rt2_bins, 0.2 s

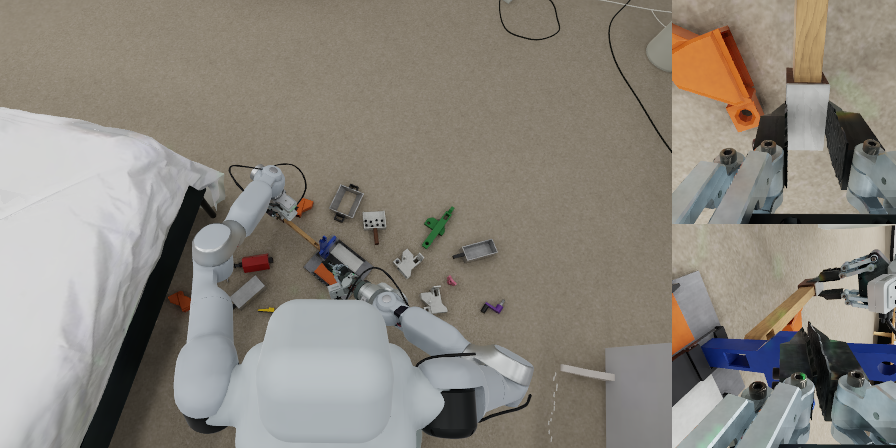R 386 28 160, 59 67 -45, 46 18 87, 5. L 590 200 68, 0 0 -100, -78 63 0, 22. Camera 43 -14 1495, 34 0 -94, 1 -100 0

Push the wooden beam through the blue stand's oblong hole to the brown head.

0 129 119 130 153 120 137 255 128 128 128 128 128 128 231
